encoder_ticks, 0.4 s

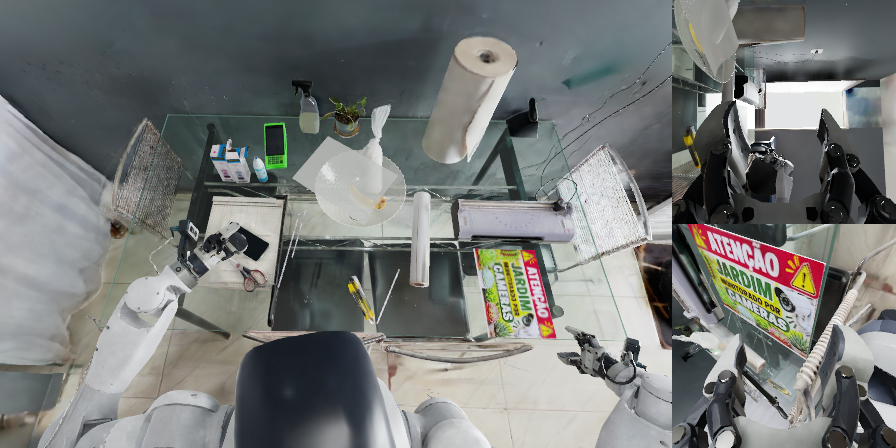R joints -157 -37 172 -82 28 39 72, 221 -669 90, 62 16 -77, -78 0 -62, 70. L joints 110 -31 -109 -127 -65 13 -21, 429 221 303, 73 -69 -2, 1 -1 100, 64. Camera 77 -32 1069, 45 1 -90, 3 -100 0
257,1631,4006,1113,2372,2495,2872,70,3303,1690,810,600,1310,2199,1807,64

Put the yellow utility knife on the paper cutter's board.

252,1627,4020,1111,2367,2500,2882,70,3303,1690,810,600,1310,2199,1807,65
